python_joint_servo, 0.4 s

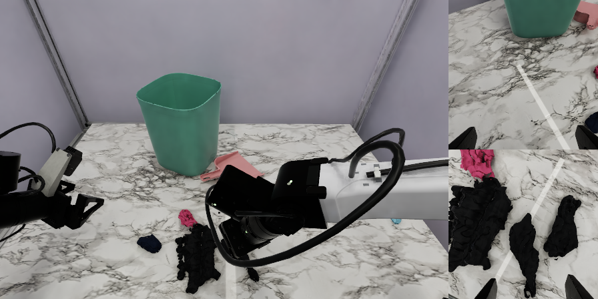R joints 70 102 77 -46 14 38, 184 -42 101, 35 21 -91, 49 -87 -1, 58. L joints -13 44 27 -22 10 10, 257 315 140, 72 -32 -61, -44 -90 -5, 87. Camera -90 -1 568, 77 -1 -64, 0 -100 1
right.servo_j([1.218, 1.789, 1.345, -0.797, 0.250, 0.656])
right.gripper.move(0.058)
left.servo_j([-0.224, 0.761, 0.471, -0.392, 0.167, 0.176])
left.gripper.move(0.087)

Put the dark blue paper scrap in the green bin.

right.servo_j([1.203, 1.892, 1.382, -0.717, 0.240, 0.655])
right.gripper.move(0.059)
left.servo_j([-0.266, 0.935, 0.624, -0.545, 0.324, 0.515])
left.gripper.move(0.086)
